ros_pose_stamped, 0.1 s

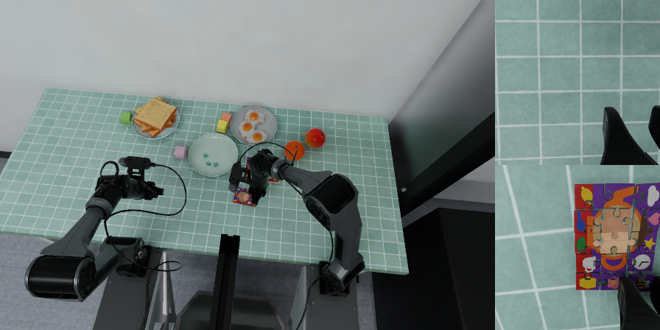R 251 -52 17, 0 0 -100, 99 -12 0, 19. L 194 300 81, 34 0 -94, -1 -100 0, 28. Camera -153 -37 979, 46 3 -89, 9 -100 2
right_pose: {position: {x: 0.2506, y: -0.0516, z: 0.0167}, orientation: {x: -0.748, y: -0.664, z: -0.001, w: 0.001}}
right_gripper: {position: 0.0188}
left_pose: {position: {x: 0.1943, y: 0.2996, z: 0.0809}, orientation: {x: 0.985, y: -0.006, z: 0.170, w: 0.000}}
left_gripper: {position: 0.0276}

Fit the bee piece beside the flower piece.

right_pose: {position: {x: 0.2498, y: -0.0517, z: 0.0157}, orientation: {x: -0.745, y: -0.667, z: 0.002, w: -0.002}}
right_gripper: {position: 0.0227}
left_pose: {position: {x: 0.1944, y: 0.2996, z: 0.0811}, orientation: {x: 0.985, y: -0.007, z: 0.171, w: 0.000}}
left_gripper: {position: 0.0282}
